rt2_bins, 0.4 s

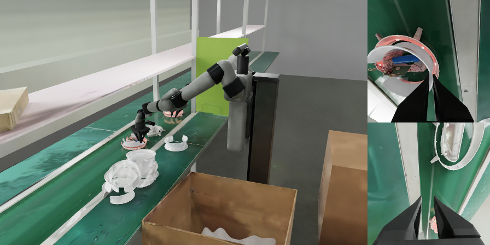R 506 -287 93, 30 0 -95, 95 4 30, 26. L 564 79 43, 6 -6 -100, -95 30 -7, 8. Camera -377 1675 829, 36 -87 -34, -92 -38 0

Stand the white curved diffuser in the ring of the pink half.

0 128 128 128 128 128 128 181 128 128 126 128 126 128 194
